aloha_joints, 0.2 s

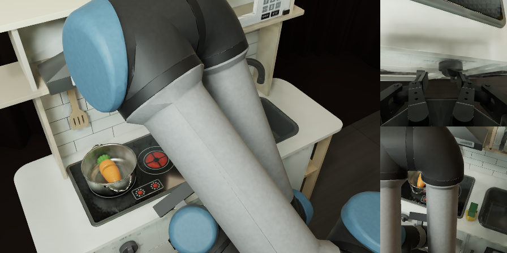R joints -161 -38 158 -232 -118 8, 290 117 -64, 46 -34 -82, 0 -92 38, 46. Camera -111 376 671, 64 -37 -68, -50 -86 0
[-2.814, -0.661, 2.759, -4.049, -2.060, 0.133, 0.54]

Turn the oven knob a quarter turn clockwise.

[-2.814, -0.657, 2.761, -4.047, -2.058, 0.134, 0.54]
